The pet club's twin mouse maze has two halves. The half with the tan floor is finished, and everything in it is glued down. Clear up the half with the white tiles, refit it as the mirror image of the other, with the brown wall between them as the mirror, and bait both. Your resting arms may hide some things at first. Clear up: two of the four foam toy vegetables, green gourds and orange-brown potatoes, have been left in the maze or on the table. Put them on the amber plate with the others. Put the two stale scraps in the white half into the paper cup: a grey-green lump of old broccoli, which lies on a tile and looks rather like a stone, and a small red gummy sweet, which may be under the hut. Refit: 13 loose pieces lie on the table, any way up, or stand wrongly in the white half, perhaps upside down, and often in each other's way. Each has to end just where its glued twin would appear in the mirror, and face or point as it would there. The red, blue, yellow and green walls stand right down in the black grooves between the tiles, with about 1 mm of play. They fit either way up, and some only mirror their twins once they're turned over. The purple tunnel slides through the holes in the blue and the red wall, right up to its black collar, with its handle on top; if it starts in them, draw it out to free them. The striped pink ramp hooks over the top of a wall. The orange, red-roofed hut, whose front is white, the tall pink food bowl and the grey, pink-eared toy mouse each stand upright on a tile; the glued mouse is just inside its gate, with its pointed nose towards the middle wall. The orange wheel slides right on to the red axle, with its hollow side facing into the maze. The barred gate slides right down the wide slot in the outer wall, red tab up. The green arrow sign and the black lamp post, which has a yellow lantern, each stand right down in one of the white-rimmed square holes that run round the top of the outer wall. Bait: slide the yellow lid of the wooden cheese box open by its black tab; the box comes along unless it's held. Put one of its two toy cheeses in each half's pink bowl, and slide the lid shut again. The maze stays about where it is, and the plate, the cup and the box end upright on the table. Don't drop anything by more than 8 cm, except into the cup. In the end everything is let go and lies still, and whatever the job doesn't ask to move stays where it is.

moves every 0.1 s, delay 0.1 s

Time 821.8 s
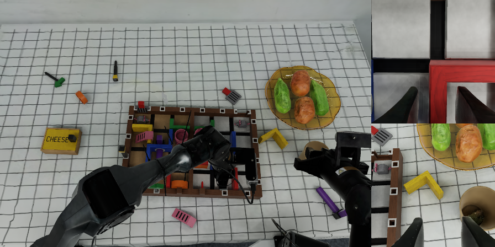C566 R579660305504575566600500494028 L534708305528596500498500400027

L501499499499499499473
L501499499499500499487
L501498499499500499489
L501498499499500499489
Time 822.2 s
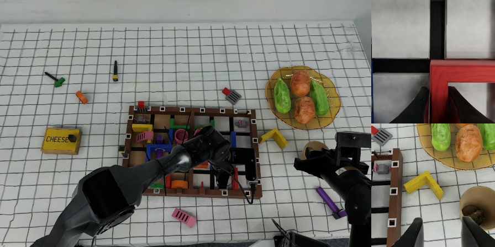C566 R579660305504575566600500494028 L535708305529596499498500400012

L500499499499499499489
hold
hold
hold
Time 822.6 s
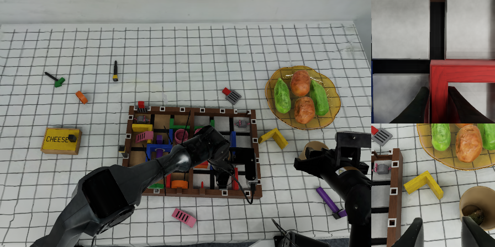C566 R579660305504575566600500494028 L535708305529596499498500400012

hold
L500493499
L500487499
L500488499
L501488500
L501490500
L501491500
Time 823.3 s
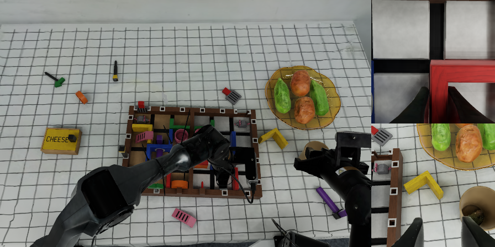C566 R579660305504575566600500494028 L535707305529596499498499400012

L500485500
L500478501
L500474500
L499474500
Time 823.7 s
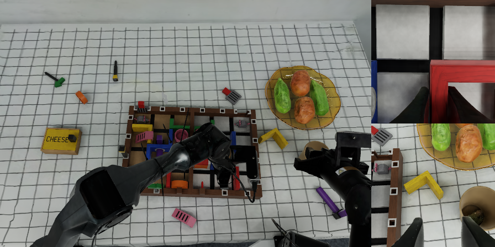C566 R579660305504575566600500494028 L535702305530595498499499400012

L499473501
L499471501
L493469502497494499490
L488468502493488497490
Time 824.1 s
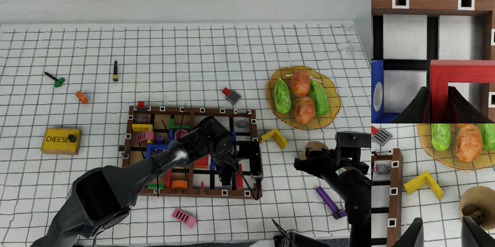C566 R579660305504575566600500494028 L535694304531595496501496400012

L481470502487479495490
L477473503482473493490
R493498504502493496500 L474476502478470493490
R486496507503487493500 L475477501476469493490
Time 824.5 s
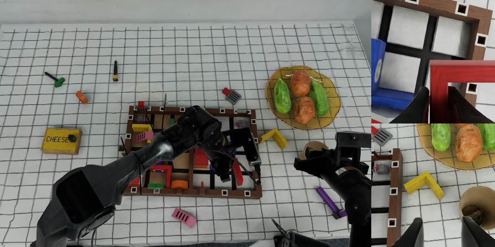C566 R578660305503575566600499497028 L528685304540591489528476407012

R476492512506478489500 L476475500476469492490
R471488514508473486500 L477474498476469492490
R466486515510469484500 L478474498476469492490
R463485514512468483500 L479473499475469491490
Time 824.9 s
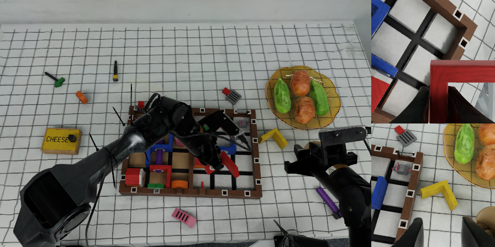C566 R567658308491570571595486526028 L521676302554583482553451431012

R461484512513468484500 L480473501475469491490
R458483510514468485500 L481473502475470491490
R456483507515468485500 L482472502475470490490
R454482504516468486500 L481472503475470490490
